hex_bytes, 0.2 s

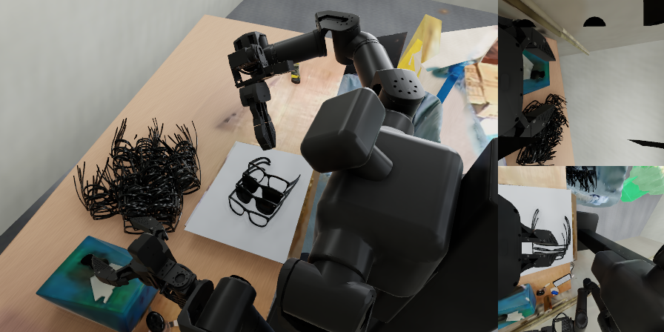R 61 769 716, 27 71 -65, -48 -49 -73, 20. L -311 749 406, -82 25 52, 54 2 84, 108. Camera 1008, 0 77 64, 100 -1 0

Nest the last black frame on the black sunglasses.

done
